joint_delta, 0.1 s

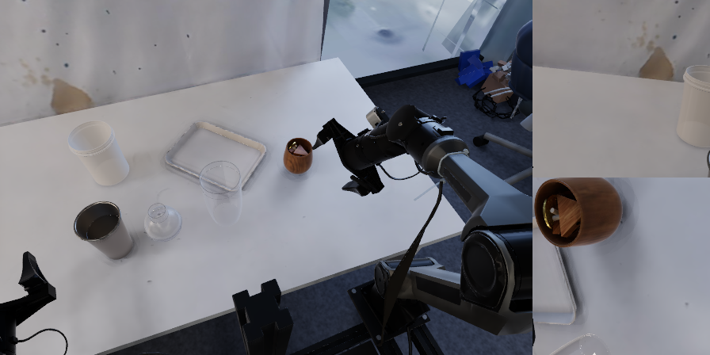R joints -21 66 -37 30 46 31, 258 -280 158, 46 23 -86, -76 -39 -52, 100. L joints 5 -2 -1 1 14 -6, 181 329 215, 98 17 -13, 17 -98 3, 100. Camera -119 -6 718, 56 -19 -81, -31 -95 0

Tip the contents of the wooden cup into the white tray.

R469594442550543542500
